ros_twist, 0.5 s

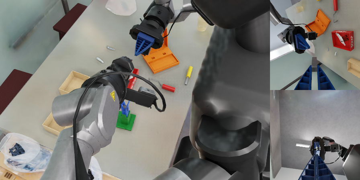R 308 -151 284, 3 100 4, -98 4 -17, 0. L 297 -28 334, 5 -83 -56, 17 56 -81, 9. Camera 85 414 937, 22 -53 -82, -92 -38 0

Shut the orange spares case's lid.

right_twist: {linear: {x: 0.032, y: -0.128, z: -0.055}, angular: {x: -0.62, y: 0.07, z: -0.04}}
right_gripper: {position: 0.000}
left_twist: {linear: {x: 0.000, y: 0.000, z: 0.000}, angular: {x: 0.00, y: 0.00, z: 0.00}}
left_gripper: {position: 0.000}
